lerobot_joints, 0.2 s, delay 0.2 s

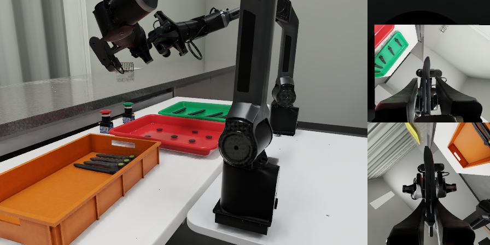R joints 18 94 -68 93 61 21, 320 13 307, 17 98 -12, -60 1 -80, 12. L joints -7 93 -61 -89 58 -16, 349 49 285, 33 -91 -26, 60 -1 80, 31. Camera -89 745 293, 39 -88 -27, -91 -41 0
{"right_j1.pos": 17.9, "right_j2.pos": 94.4, "right_j3.pos": -68.0, "right_j4.pos": 92.7, "right_j5.pos": 61.2, "right_j6.pos": 20.7, "right_grip.pos": 12, "left_j1.pos": -7.5, "left_j2.pos": 92.6, "left_j3.pos": -60.6, "left_j4.pos": -89.5, "left_j5.pos": 57.9, "left_j6.pos": -15.6, "left_grip.pos": 31}

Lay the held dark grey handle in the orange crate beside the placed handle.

{"right_j1.pos": 17.8, "right_j2.pos": 94.5, "right_j3.pos": -68.3, "right_j4.pos": 92.7, "right_j5.pos": 61.3, "right_j6.pos": 20.8, "right_grip.pos": 0, "left_j1.pos": -7.5, "left_j2.pos": 92.7, "left_j3.pos": -60.7, "left_j4.pos": -90.2, "left_j5.pos": 58.6, "left_j6.pos": -15.7, "left_grip.pos": 32}
